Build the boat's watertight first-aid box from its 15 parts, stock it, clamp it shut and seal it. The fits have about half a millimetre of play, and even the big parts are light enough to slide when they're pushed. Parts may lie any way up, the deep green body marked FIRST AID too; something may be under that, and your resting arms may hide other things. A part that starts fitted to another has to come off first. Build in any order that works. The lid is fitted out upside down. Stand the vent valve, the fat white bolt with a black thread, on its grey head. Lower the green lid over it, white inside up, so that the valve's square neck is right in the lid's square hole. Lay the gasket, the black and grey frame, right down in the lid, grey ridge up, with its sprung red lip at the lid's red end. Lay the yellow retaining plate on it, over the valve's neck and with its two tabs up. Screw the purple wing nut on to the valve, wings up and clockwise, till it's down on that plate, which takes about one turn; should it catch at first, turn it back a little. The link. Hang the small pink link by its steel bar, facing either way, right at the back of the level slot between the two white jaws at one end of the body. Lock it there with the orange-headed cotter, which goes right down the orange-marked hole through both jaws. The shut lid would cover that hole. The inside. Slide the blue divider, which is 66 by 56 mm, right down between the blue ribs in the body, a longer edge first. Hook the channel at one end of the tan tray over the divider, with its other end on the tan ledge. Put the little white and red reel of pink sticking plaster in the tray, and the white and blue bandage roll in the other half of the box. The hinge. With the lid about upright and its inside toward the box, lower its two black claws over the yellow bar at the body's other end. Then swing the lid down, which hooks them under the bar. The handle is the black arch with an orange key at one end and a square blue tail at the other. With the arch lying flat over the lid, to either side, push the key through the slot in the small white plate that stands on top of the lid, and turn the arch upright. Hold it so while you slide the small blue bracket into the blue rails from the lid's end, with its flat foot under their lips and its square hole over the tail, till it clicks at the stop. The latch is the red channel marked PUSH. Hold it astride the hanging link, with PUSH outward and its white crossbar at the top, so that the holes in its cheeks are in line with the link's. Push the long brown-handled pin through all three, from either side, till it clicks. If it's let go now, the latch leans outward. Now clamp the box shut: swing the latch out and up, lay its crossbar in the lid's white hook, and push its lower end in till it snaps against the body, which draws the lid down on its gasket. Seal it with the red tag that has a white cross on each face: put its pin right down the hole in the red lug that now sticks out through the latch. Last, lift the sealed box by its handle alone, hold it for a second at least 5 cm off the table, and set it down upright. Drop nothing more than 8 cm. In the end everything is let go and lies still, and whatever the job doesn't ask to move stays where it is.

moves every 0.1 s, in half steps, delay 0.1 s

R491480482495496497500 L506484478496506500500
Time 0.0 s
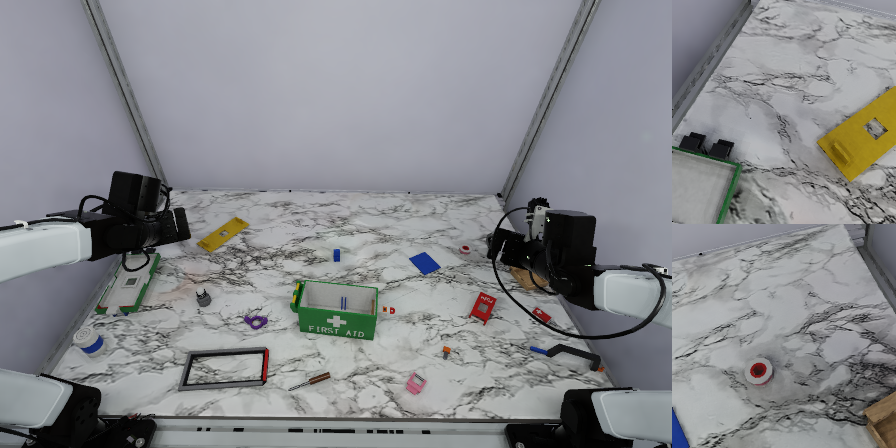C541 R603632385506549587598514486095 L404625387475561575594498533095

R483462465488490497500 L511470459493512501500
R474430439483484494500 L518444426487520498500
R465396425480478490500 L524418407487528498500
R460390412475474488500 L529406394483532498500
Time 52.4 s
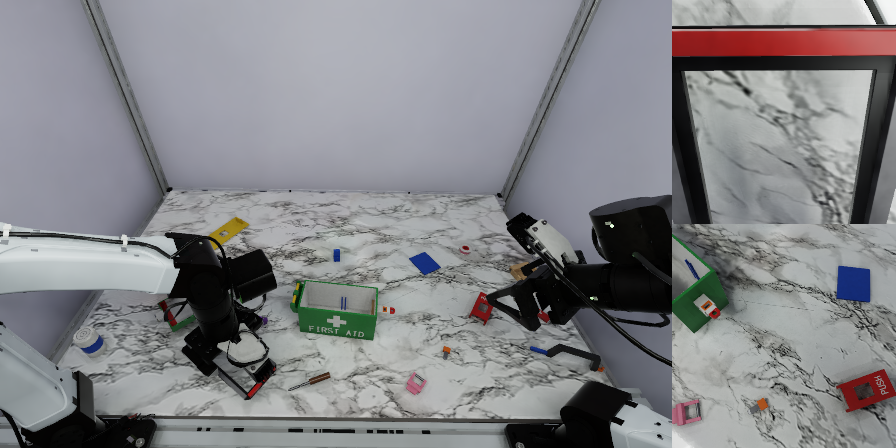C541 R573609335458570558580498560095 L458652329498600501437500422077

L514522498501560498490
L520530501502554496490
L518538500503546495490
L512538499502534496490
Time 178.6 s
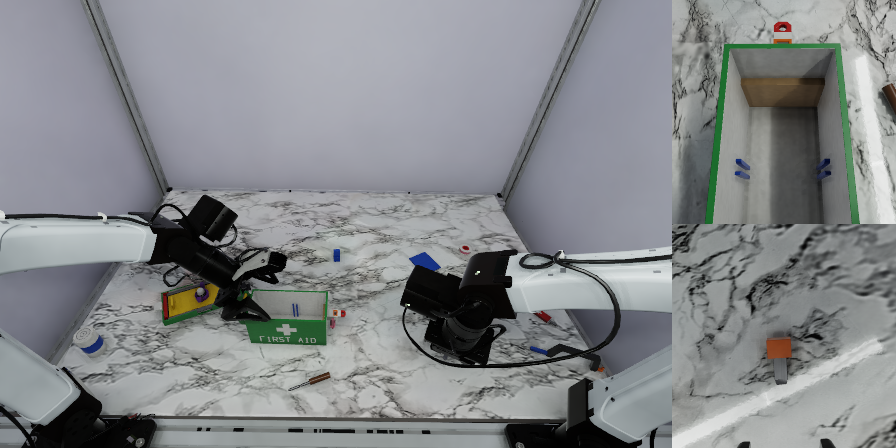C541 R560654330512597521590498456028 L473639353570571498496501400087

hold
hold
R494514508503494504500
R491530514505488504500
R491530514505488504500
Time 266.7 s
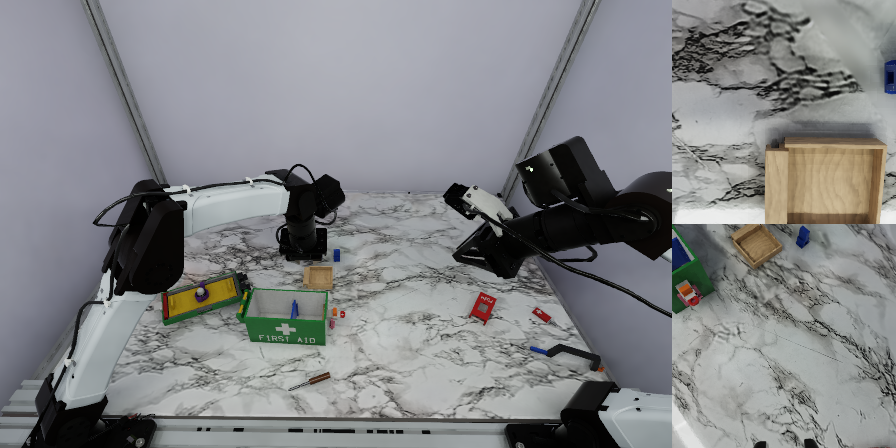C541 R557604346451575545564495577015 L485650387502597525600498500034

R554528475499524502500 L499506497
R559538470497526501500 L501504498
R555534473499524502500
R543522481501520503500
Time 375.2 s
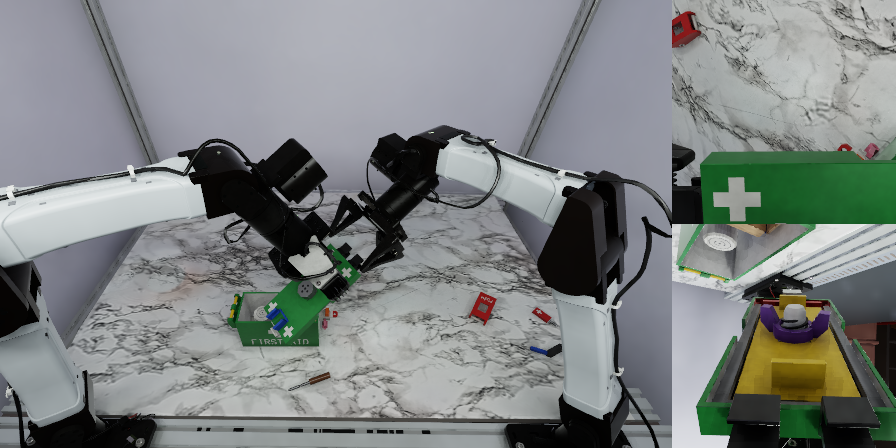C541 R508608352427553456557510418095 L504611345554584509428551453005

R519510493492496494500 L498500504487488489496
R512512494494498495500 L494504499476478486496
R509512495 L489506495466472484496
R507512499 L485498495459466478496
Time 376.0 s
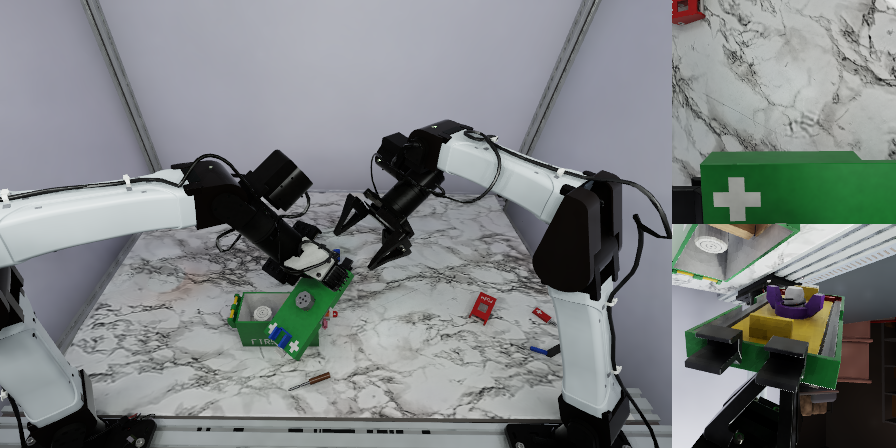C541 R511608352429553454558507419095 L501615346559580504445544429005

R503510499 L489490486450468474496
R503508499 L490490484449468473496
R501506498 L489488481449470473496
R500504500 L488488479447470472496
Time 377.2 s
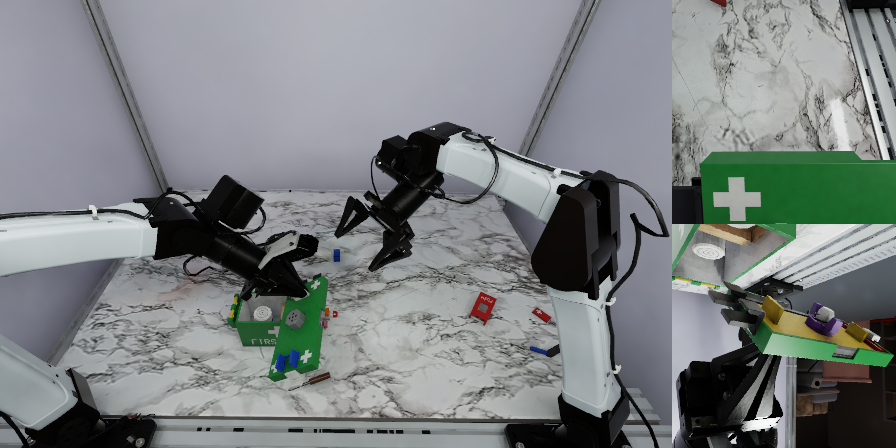C541 R511609352430553453558505419095 L490622343578562490493493400005

R484506492520488505500 L479480503448472475496
R476510491533482509500 L478476514450470474496
R472516493543478512500 L475476519452468475496
R466516493554474513500 L473476518452470475496
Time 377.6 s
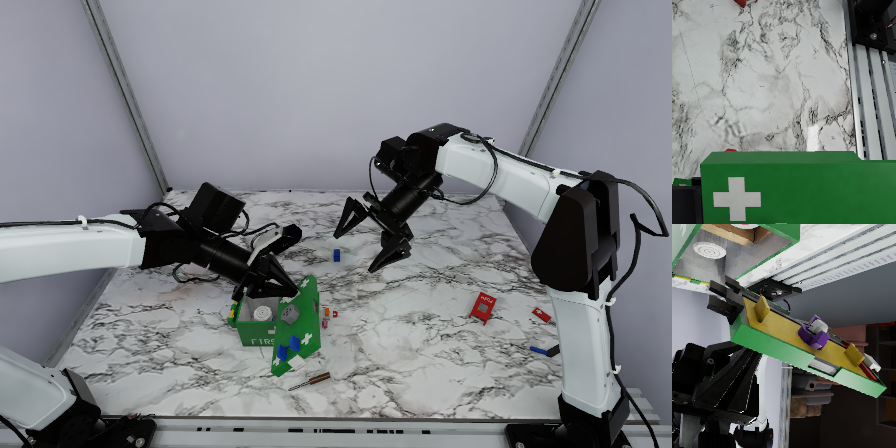C541 R510611352430554453561510421095 L485623345583555492509472404005

R464508496559474515500 L473476520453470473496
R464502501565474518500 L469478518453472473496
R465496503567474519500 L468478516453472473496
R467490504568474519500 L466478515454474471496
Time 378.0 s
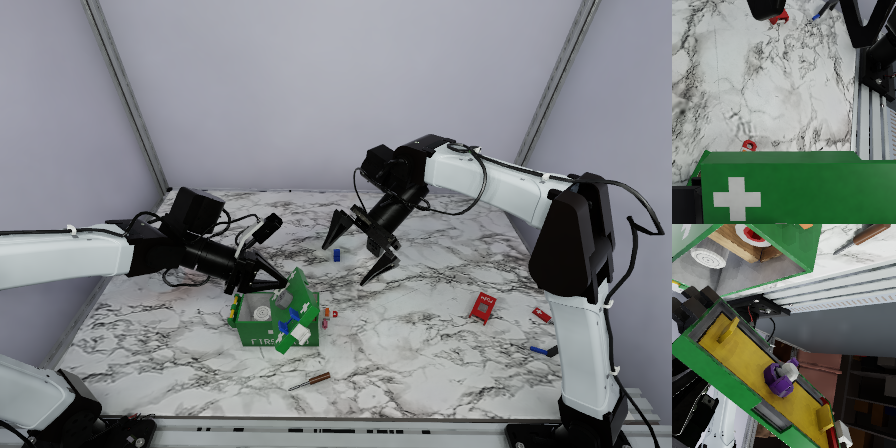C541 R506616349434560455569525432095 L480624350588547499524453415005

R465484503569474522500 L465478512454474471496
R465482503571474523500 L463478509455476469496
R463482507571474523500 L463478509455478469496
R462480510571474523500 L460478505456478468496
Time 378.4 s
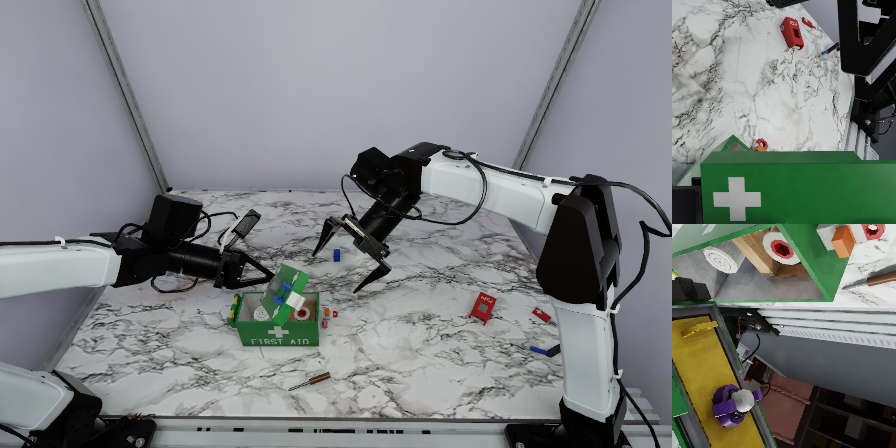C541 R503620348436566461575543449095 L473624353592539506532434432005

R459480511571474523500 L461478503456480468496
R461480512568476524500 L461480499457482468496
R464476511565478522500 L466478497461486470496
R467470513558482521500 L471478495468490474496
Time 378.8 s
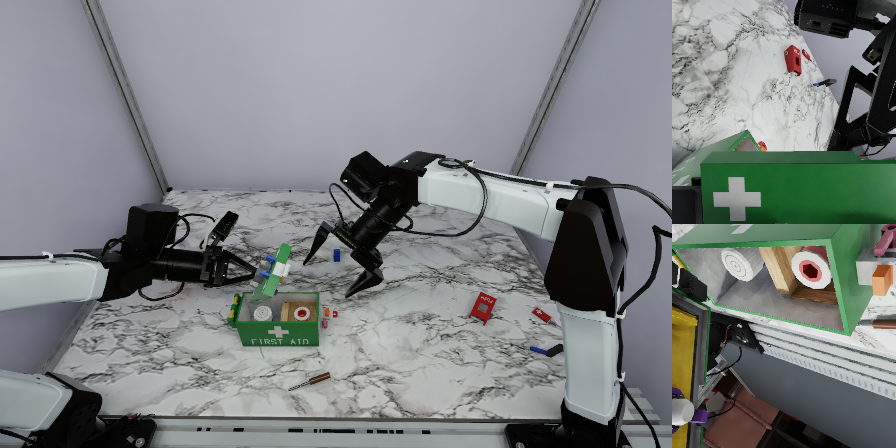C541 R499623347437570468577556471095 L466625355594530514533418452005

R473462516548488521500 L484480492478498481496
R474462517541490520500 L487482489482500482496
R475462515540492519500 L488486488484500483496
R474464512541490517500 L482492487483498485496
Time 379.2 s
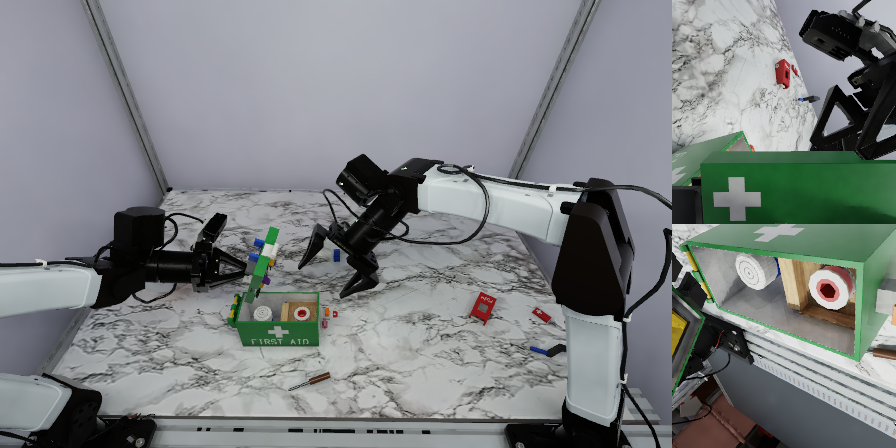C541 R497624347436572473576562484095 L463624355596524517529411464005

R474462508541490517500 L479492488483498485496
R473460509541490517500 L480490490483496485496
R475458510536492517500 L485490490486500487496
R479456512532496517500 L492492489492502489496
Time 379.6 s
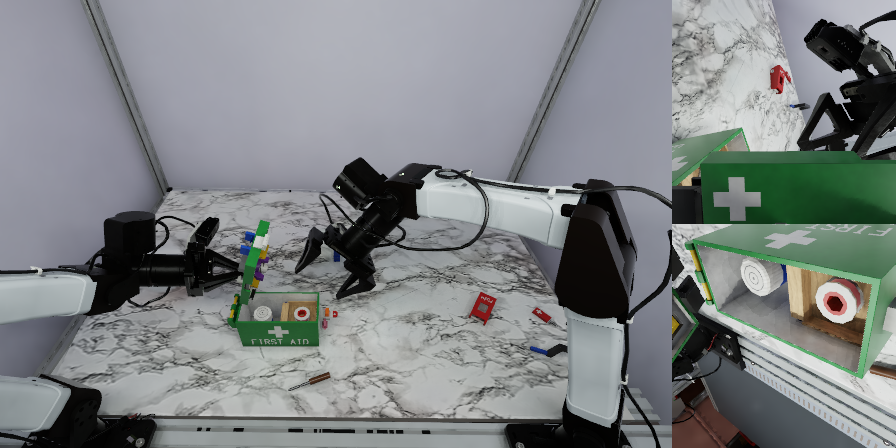C541 R495625347436573476576565493095 L460624355596521519526407473005

R483456512526498515500 L496490489497504492496
R484454510524498514500 L498492490499504493496
R484452510522498515500 L498494490498504495496
R484452510522498515500 L498494490500506496496
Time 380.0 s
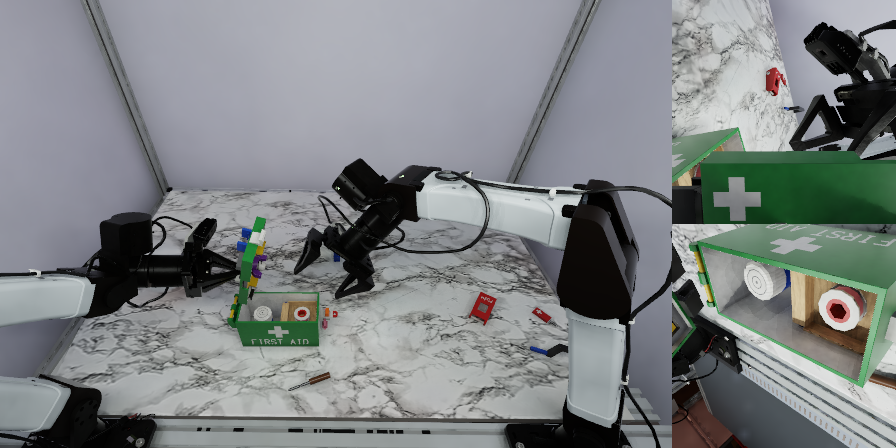C541 R495626347435573478575566496095 L460624355596520519524406475005

R485456508518500513500 L498496490500504496496
R488468507514500509500 L499496493
R493488505507500503500 L500498496
R497502505
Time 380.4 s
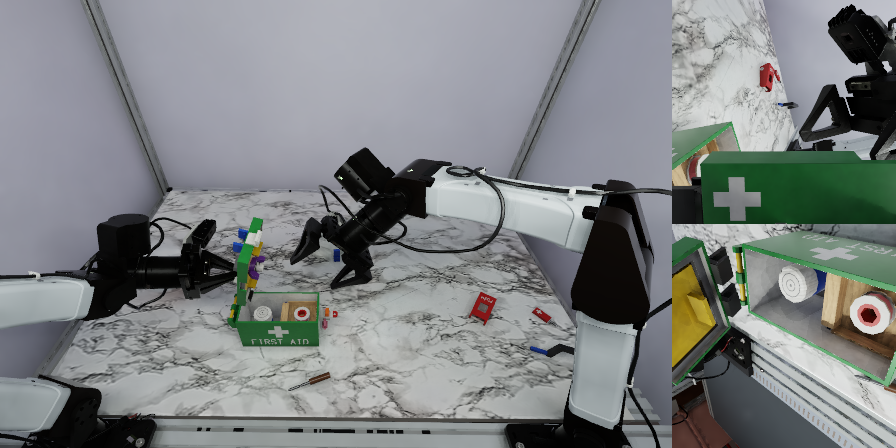C541 R493620348431570483571570503095 L459623354597518518522406475005

R497504505
R498504504
R498504504
R498504504
R498504504
R499504502
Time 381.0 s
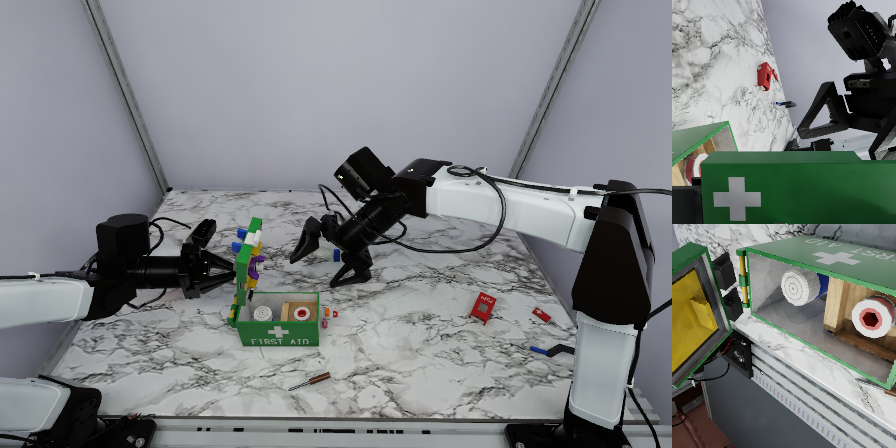C541 R493619348431570484571571504095 L460623354597517517521406475005

R500508500
R500510500
R500508500
R501506498
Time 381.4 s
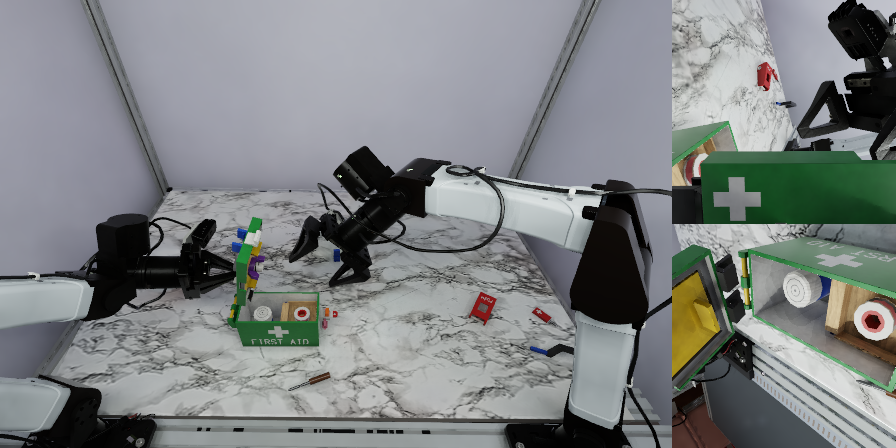C541 R493619349431570484571571504095 L460623354597517517521406475005

hold
R504498497
R504498497
R494502495513494504500 L484504501487494494496
R485508495527486509500 L468506498475488488496
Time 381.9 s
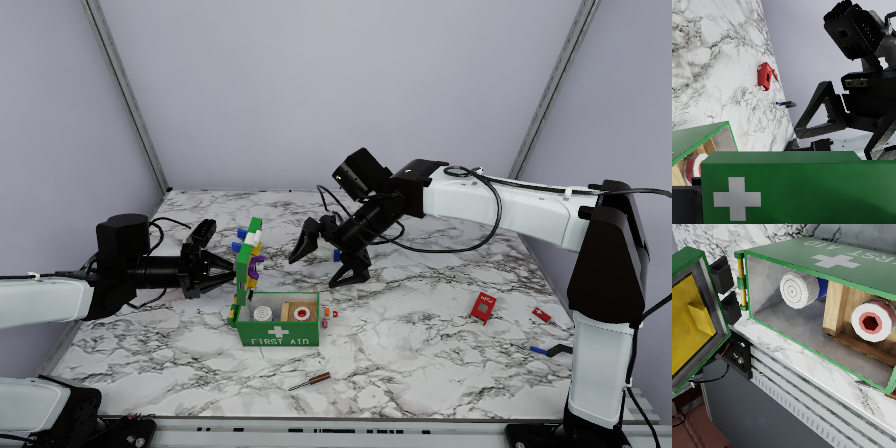C541 R493620349431571484571570504095 L459623354597517517521405475005

R476512495540480510500 L457508493465484481496
R472512493548476512500 L459504485462486477496
R469506494555476515500 L475508483474494481496
R470502499556476518500 L486516487485500486496
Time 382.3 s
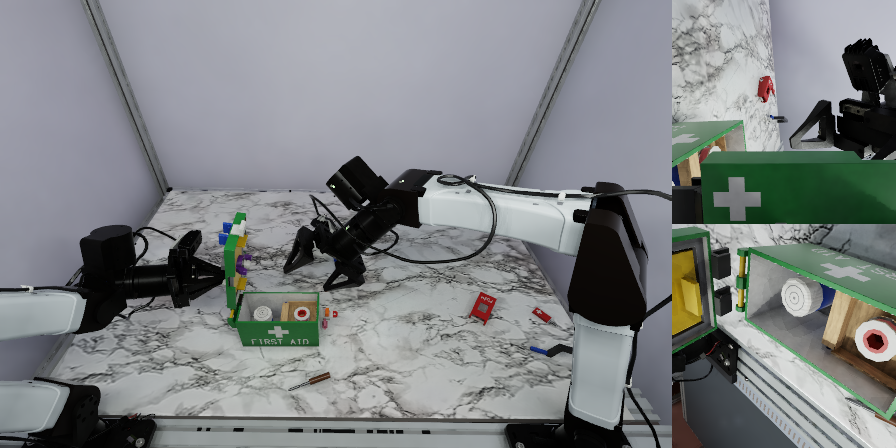C541 R490624347431571487569570519095 L453626354596514526516402494005

R471496501559476520500 L496514489495504491496
R467486504560476522500 L499510493498504495496
R467482504562476523500 L501500494
R465482503562476523500 L501496494
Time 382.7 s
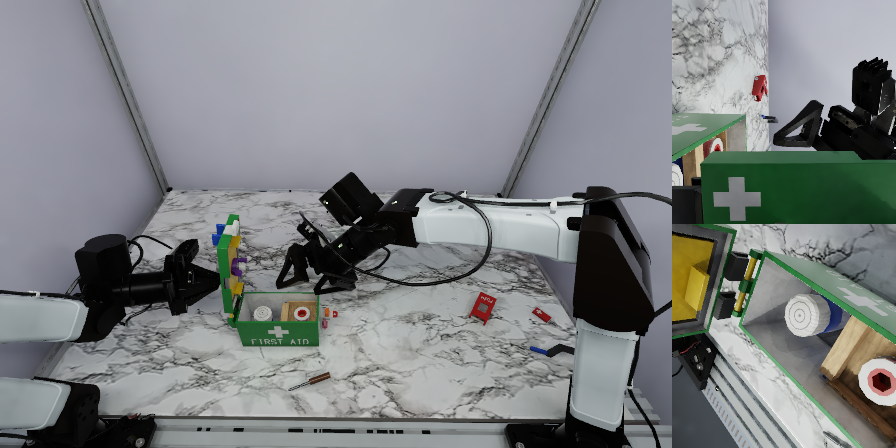C541 R486628346429570493562566543095 L451628353596512526512401499005

R465482503562476523500 L501500494
R467480504558476523500 L501502494
R475476506546482520500 L501504494
R478474505541486520500 L500504496
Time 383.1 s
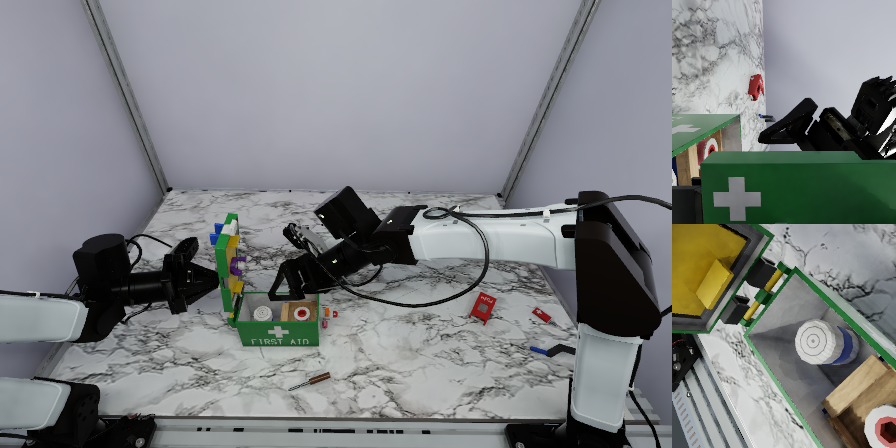C541 R481630346425566500551557564095 L452628352596510525511401497005

R480478504541488517500 L501506498
R480484499539486516500
R483480498532488516500
R482478500532488516500
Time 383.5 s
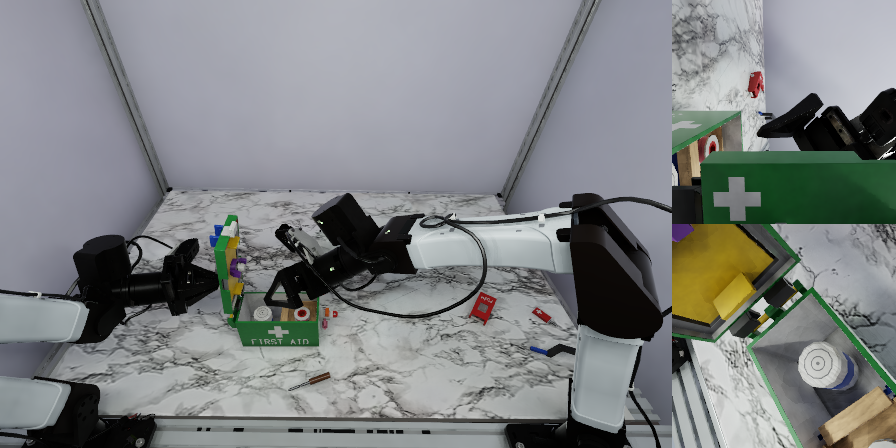C541 R479630346422563503543549576095 L452628352596510525511401498005

R484484501532490516500
R487488498527492513500
R492488498520496510500
R496484500514498509500
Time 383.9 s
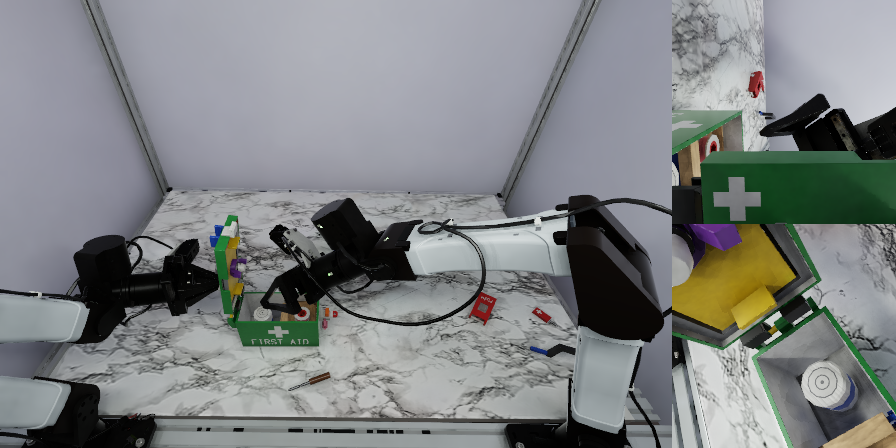C541 R477630346420559506537542583095 L452628352596510525511401498005

R497486501510500507500
R497486501508500506500
R498488499508500506500
R500488500506500505500
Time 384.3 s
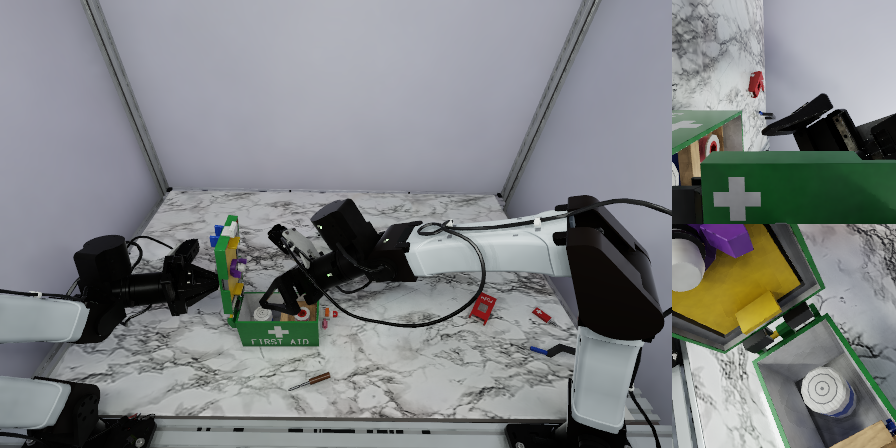C541 R476630346419558507536540584095 L452628352596510525511401498005

R501488498505500504500
R500484500
R500484500
R500490500
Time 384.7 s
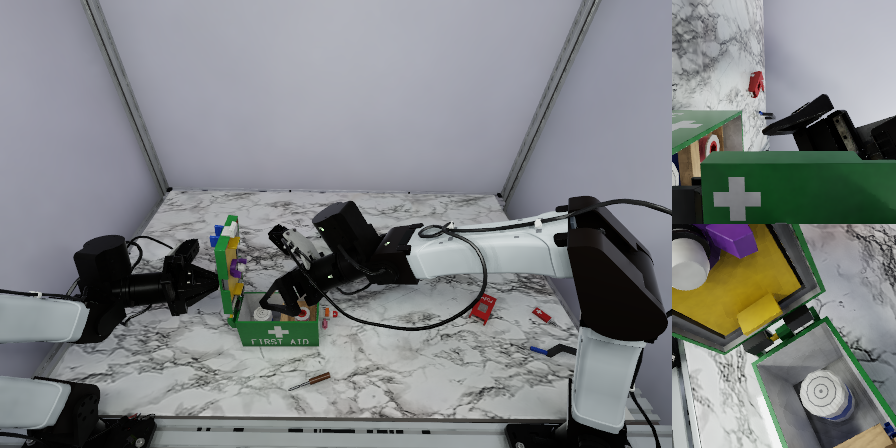C541 R476628346418556508535539585095 L452628352596510525511401498005

hold
R501506498
R501508498
R501508498
R501508498
R501508498
R501506498
R501506498
R503506499
R502506501
R502506501
R502506501 L494498499
R502506501 L487498498
R502506501 L481500498498498499496
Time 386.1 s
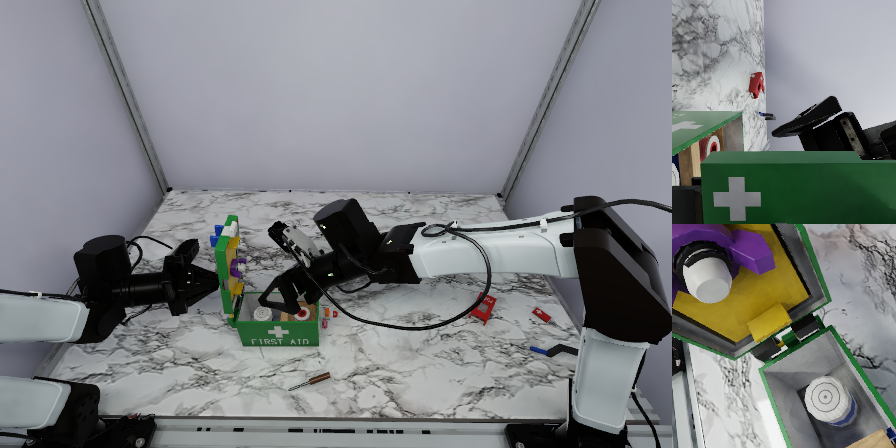C541 R476627346417556508535539586095 L451628352596510525511401498005

R502506501 L478500496
R502504501 L483500490
R502504501 L491500487
L495502487
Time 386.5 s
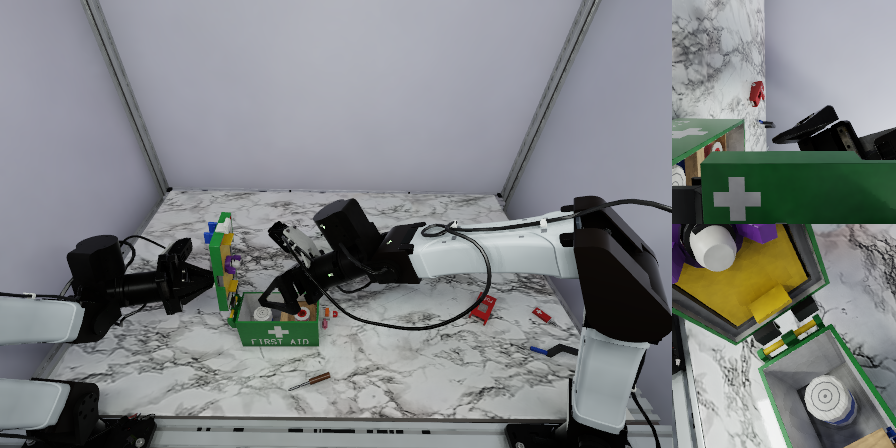C541 R476628346417556508535539585095 L449628353595510528511401499005

L499502488
L498502490
L498502490
L498502490
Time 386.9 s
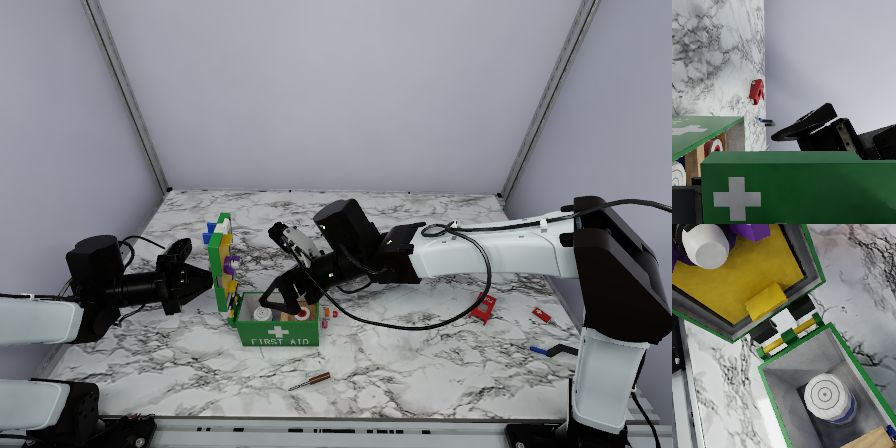C541 R476628346418556508535539585095 L448628353596510528511401499005

L500500491
L501500494
L500500496
hold
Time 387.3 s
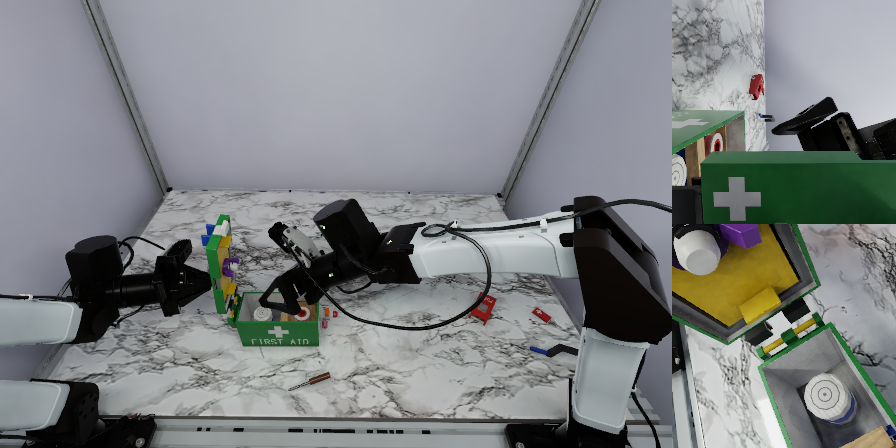C541 R476628346418556508535539585095 L448628352596510526511401499005

hold
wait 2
L499502502502498501496
L499504502
L499508502
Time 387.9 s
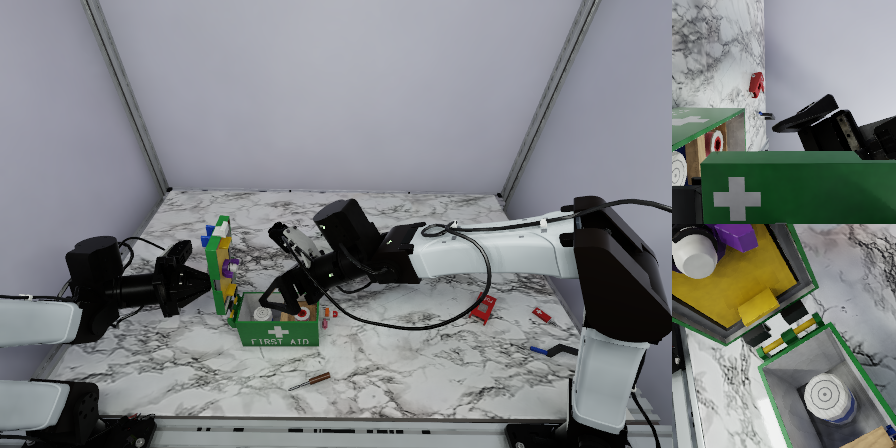C541 R476628346418556508535539585095 L448628351596510525511401499005

L498510504
L497512505
L497514507
L498512508
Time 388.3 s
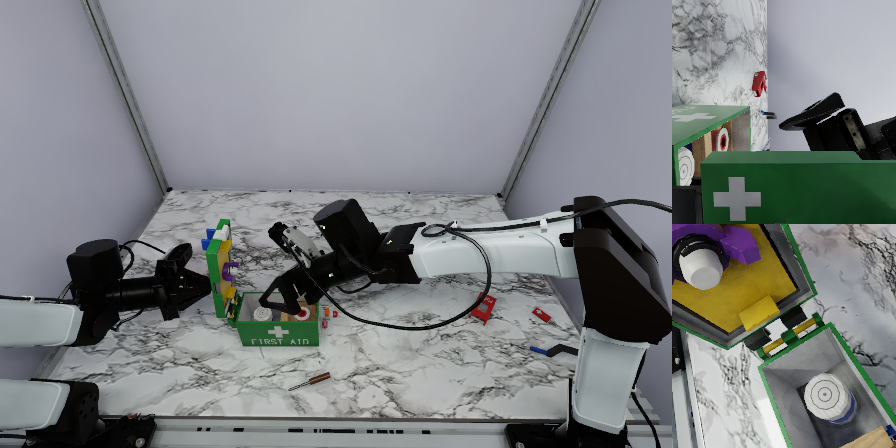C541 R476628346418556508535539585095 L448631351596511526511401500005

L499510506
L502506505504500500496
L505504503
L507504503
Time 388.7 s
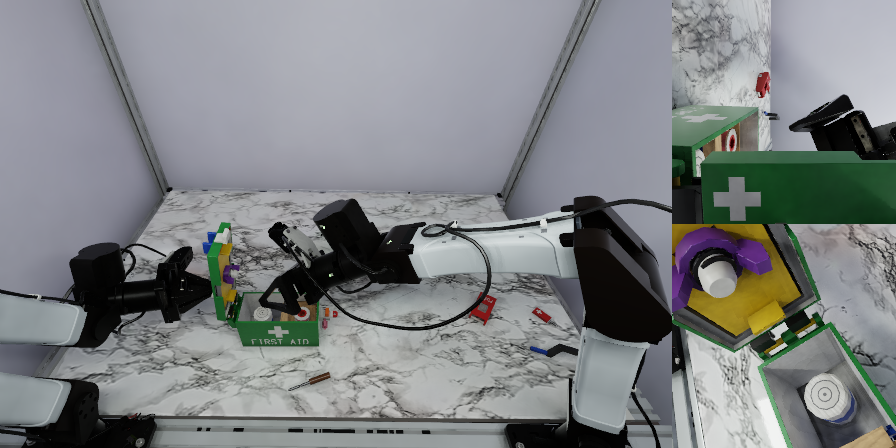C541 R476628346418556508535539585095 L448632351596511526511401501005

L508504502
L508504502
L506504501
L506504505
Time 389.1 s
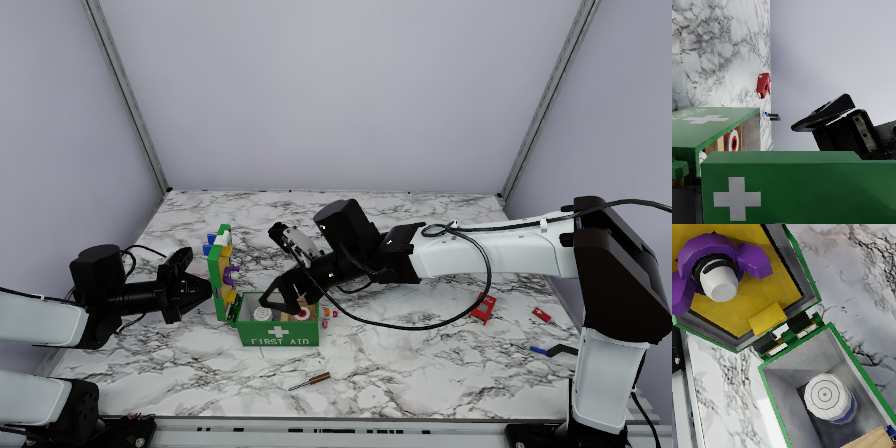C541 R476628346418556508535539585095 L448633351596510526511401498005

L505504509
L506504512
L505504513
L504504511
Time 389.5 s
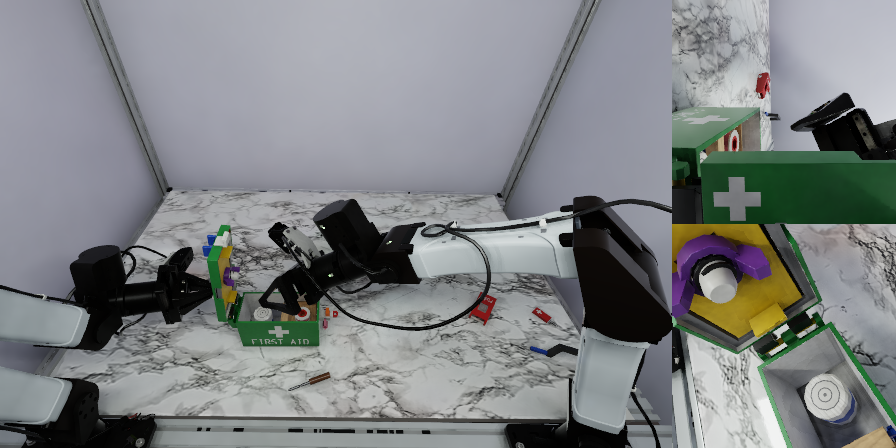C541 R476628346418556508535539585095 L448633351596510526511401498005

L504506511
L503508508
L502508505
L501512507
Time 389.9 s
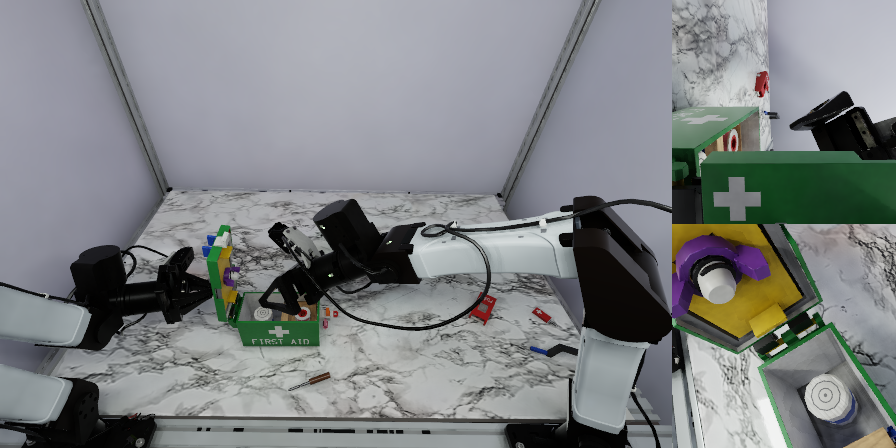C541 R476628346418556508535539585095 L448633351596509525510401497005

L501514507
L501516507
L499518506
L499522506495494502496
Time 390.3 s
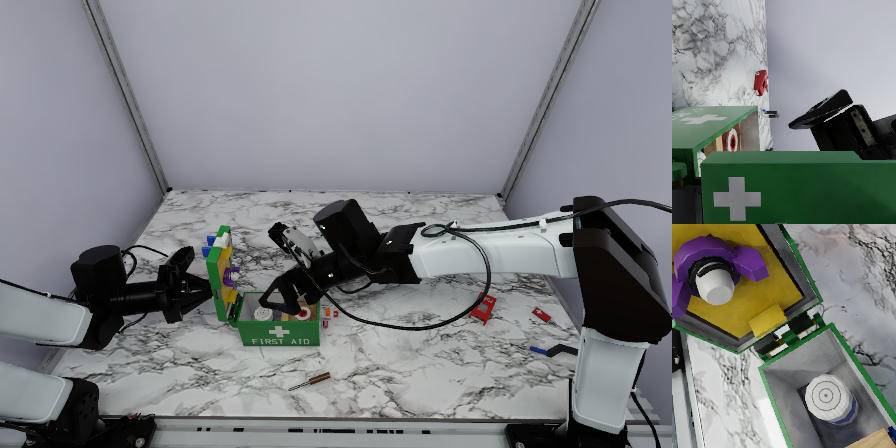C541 R476628346418556508535539585095 L448633351597509524510401496005

L499526506494494504496
L499526506492494503496
L497526507492492503496
L497526507489492504496
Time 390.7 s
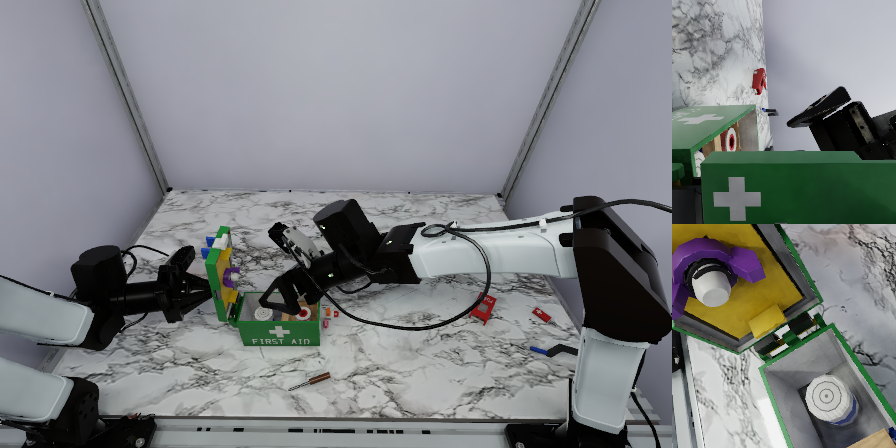C541 R476628346418556508535539585095 L448633351597508523509401494005

L497526507489492504496
L497526507489492504496
L497528507489492504496
L497526505489492504496
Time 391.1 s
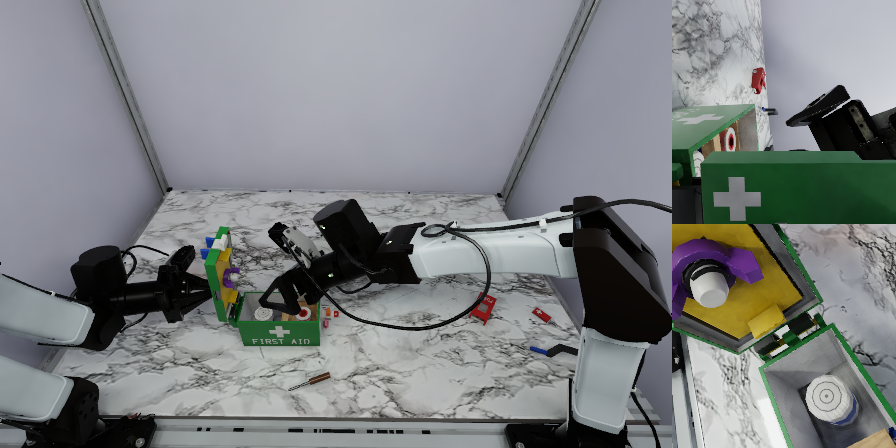C541 R476628346418556508535539585095 L448633351597507523509401493005

L497526505488492503496
L497526505487492505496
L497526505487492505496
L497526505487492505496
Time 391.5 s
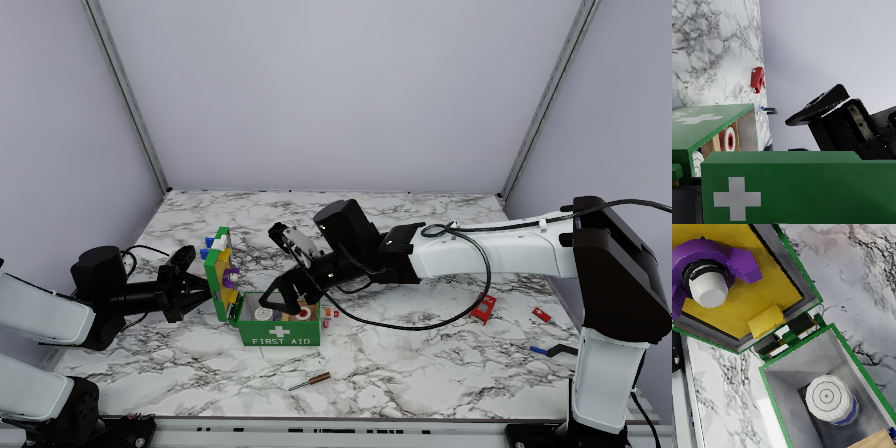C541 R476628346418556508535539585095 L448633351597507523509401493005

L497526505487492505496
L497526505487492505496
L499516506487492505496
L499508506487492505496
L500502509488492506496
L501498507491494505496
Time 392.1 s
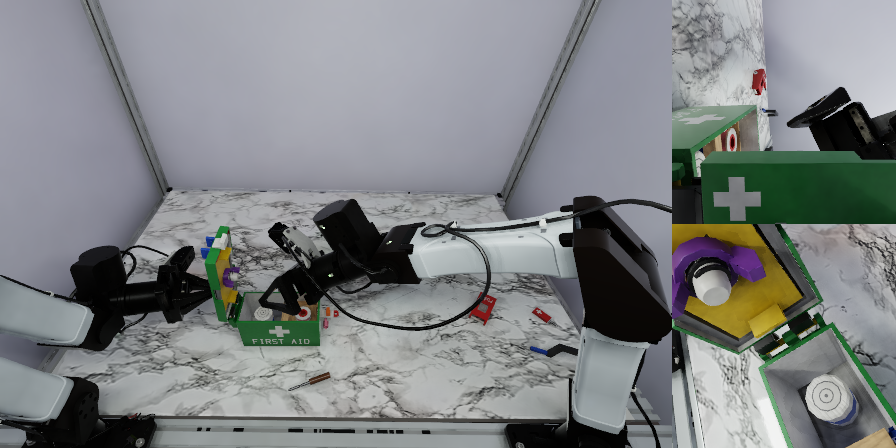C541 R476628346418556508535539585095 L448633351597508524510401495005

L502498510495496502496
L502500510
L502502510
L503502508
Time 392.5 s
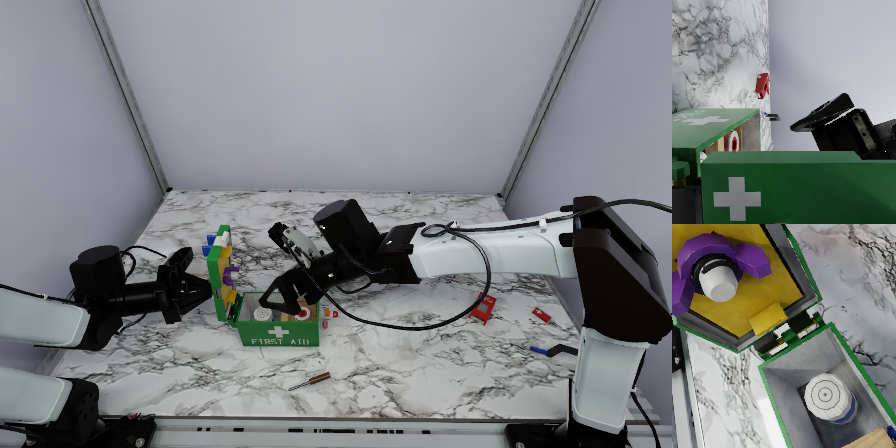C541 R476628346418556508535539585095 L448633351596510526511401498005

L503506508
L504508506
L501512507
L501516507
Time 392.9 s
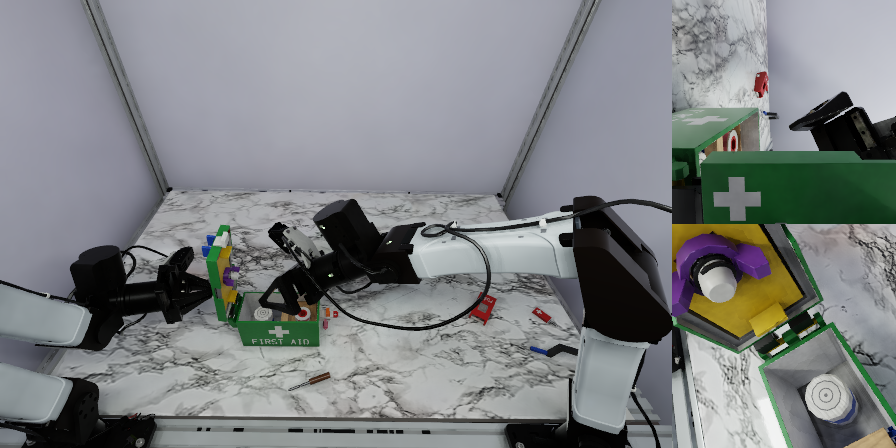C541 R476628346418556508535539585095 L448633351596509525510401497005

L499520506
L499524506494496504496
L499524506494494504496
L499524506491494505496
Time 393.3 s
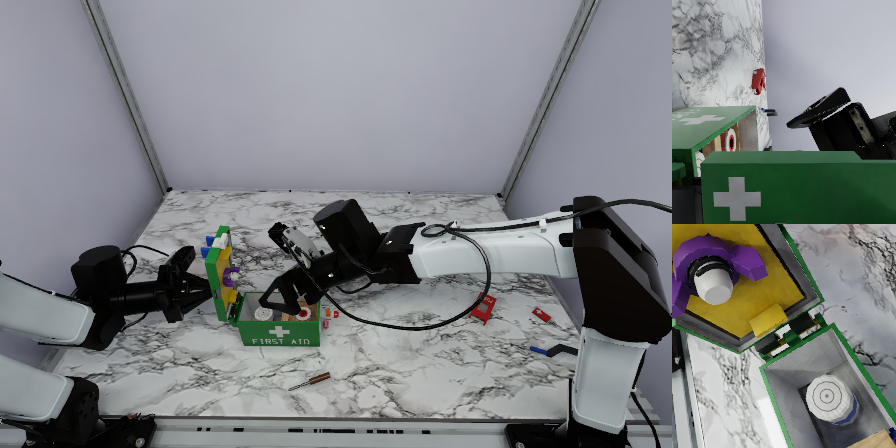C541 R476628346418556508535539585095 L448633351597508523509401495005

L499524506491494505496
L499524506491492505496
L499524506491492505496
L499524506491492505496
L499524506491492505496
L499524506491492505496
L499524506491492505496
L497524505491492505496
L497524507491492505496
L499524506491492505496
L499524506491492505496
L499516506491492505496
L501506507491492505496
L500502509491492505496
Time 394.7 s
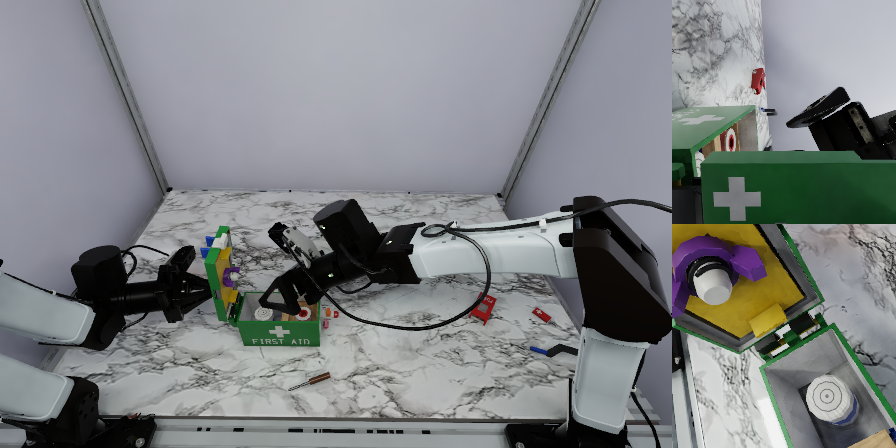C541 R476628346418556508535539585095 L448633351597508523509401495005

L500498509491494505496
L500498509494496504496
L502500510
L502500510
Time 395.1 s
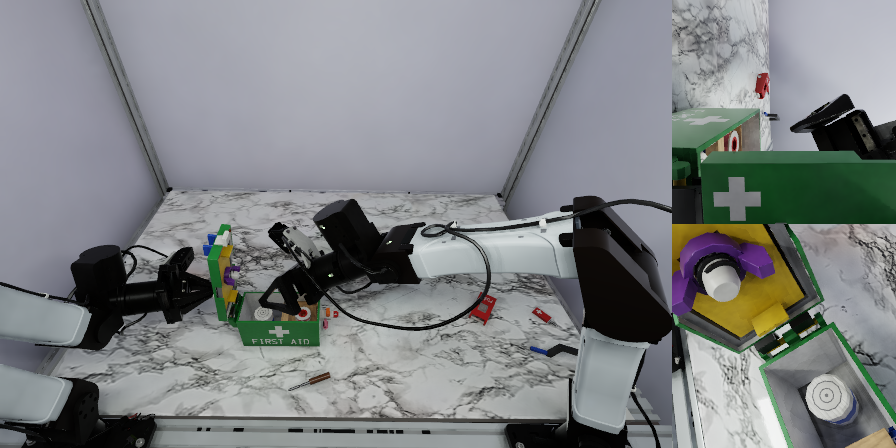C541 R476628346418556508535539585095 L448633351596510526511401499005

L503502508
L503504508
L501508507
L501512507
L498516508
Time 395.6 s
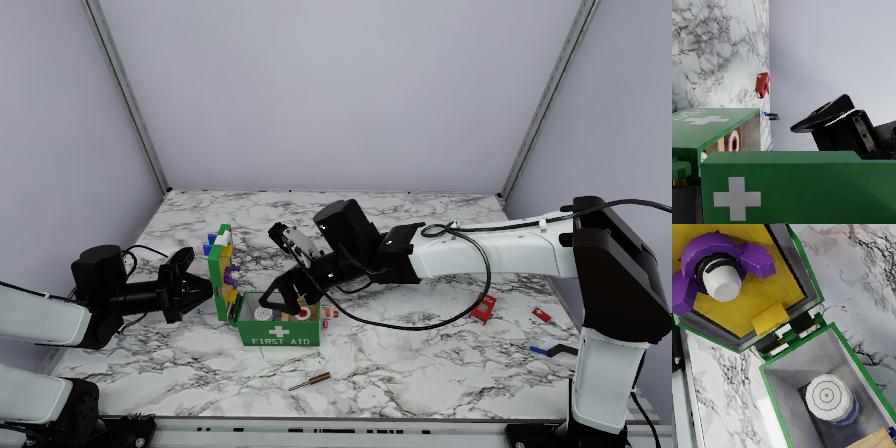C541 R476628346418556508535539585095 L448633351596510525510401498005

L499520506
L499524506
L499524506496496503496
L498524508494494504496
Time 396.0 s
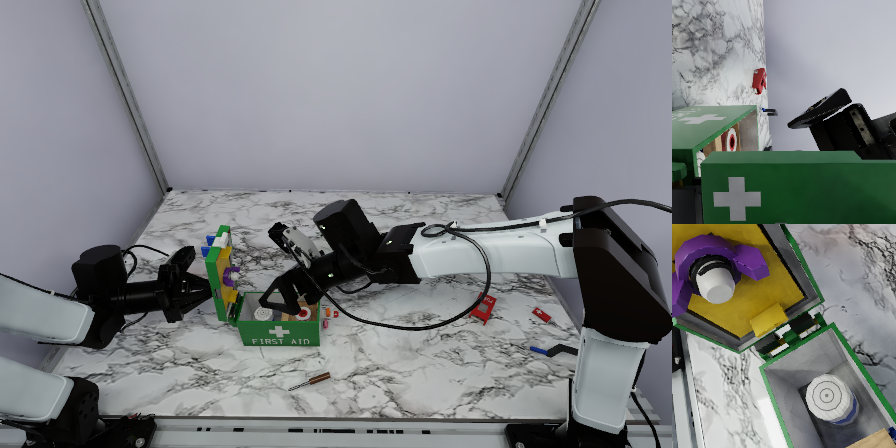C541 R476628346418556508535539585095 L448633351597508523509401495005

L498524508493492505496
L498524508491492505496
L498524508491490505496
L498524508491490505496
L498524508491490505496
L498524508491490505496
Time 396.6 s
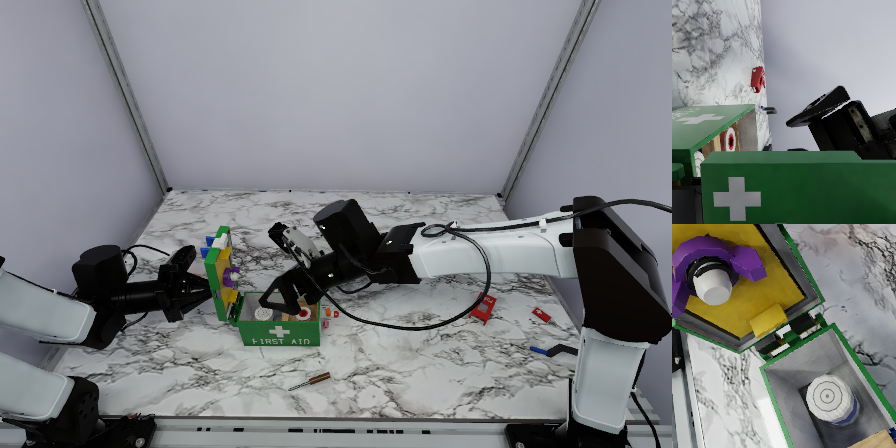C541 R476628346418556508535539585095 L448633351597507522509401494005

L497524510491490505496
L496524509491490505496
L496524509491490505496
L496524509491490505496
L498524508491492505496
L498516508491492505496
L500506509491492505496
L499502511491490505496
L499496511491492505496
L498498513494494504496
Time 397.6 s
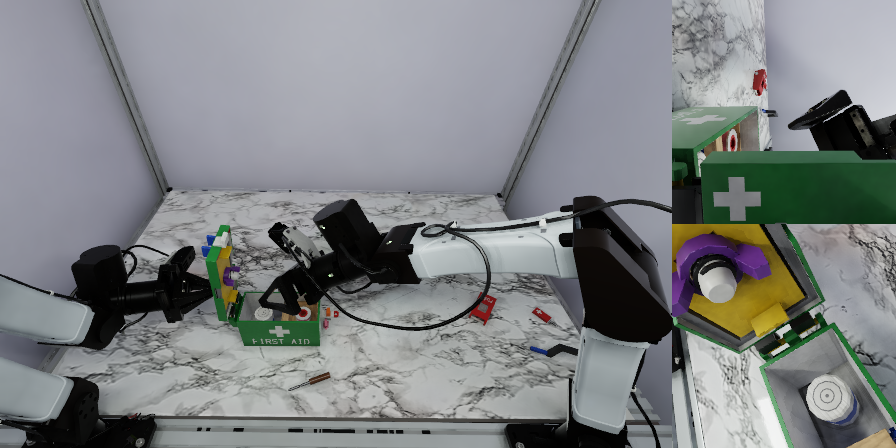C541 R476628346418556508535539585095 L448633351597509524510401497005

L501498512
L502500510
L501500507
L501504507
